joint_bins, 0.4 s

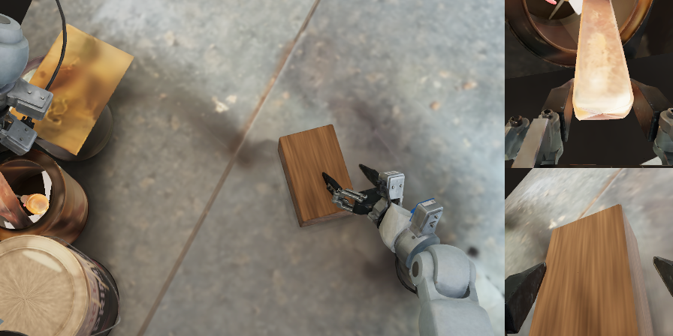R joints -59 64 1 71 37 -12 -29, 483 -71 116, 54 68 -49, 54 -73 -42, 92. L joints -58 -33 141 -92 -21 21 63, 256 538 277, -41 27 -87, -91 -12 39, 45. Camera 136 3 1329, 24 8 -97, 31 -95 0

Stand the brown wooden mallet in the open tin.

128 128 128 128 128 128 128 233 140 132 122 139 117 131 125 0
